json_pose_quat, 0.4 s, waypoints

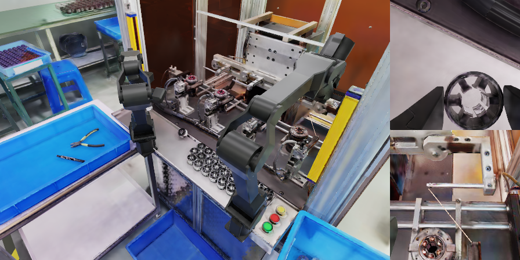R 355 -220 395, 76 2 -65, 2 -100 0, 86. L 125 371 209, 31 16 -94, 45 -89 0, 31. Camera -338 -377 785, 54 54 -65, 71 -71 0
{"right": {"position": [0.355, -0.220, 0.395], "rotation": [0.006, -0.909, -0.008, -0.416], "gripper": 0.086}, "left": {"position": [0.125, 0.371, 0.209], "rotation": [0.040, -0.958, -0.228, -0.170], "gripper": 0.031}}

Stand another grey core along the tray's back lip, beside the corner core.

{"right": {"rotation": [0.006, -0.909, -0.008, -0.417]}, "left": {"position": [0.136, 0.436, 0.197], "rotation": [0.097, -0.816, -0.551, -0.145], "gripper": 0.000}}
